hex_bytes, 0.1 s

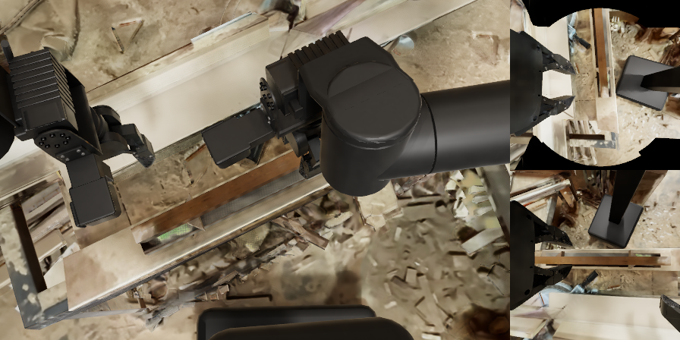R 28 635 221, 0 100 0, -43 0 90, 50. L -241 635 198, 0 100 0, -94 0 -33, 57. Camera 846, -6 96 29, 100 6 0

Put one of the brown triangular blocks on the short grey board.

done
